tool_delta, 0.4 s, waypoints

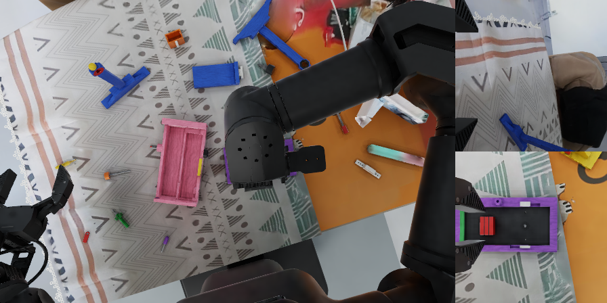R 62 738 -39, 1 100 1, 13 0 -99, 40. L -421 685 -32, -7 60 80, 100 2 8, 108. Camera 808, 1 100 -1, 100 -1 0

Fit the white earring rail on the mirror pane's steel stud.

R571509501490487526501
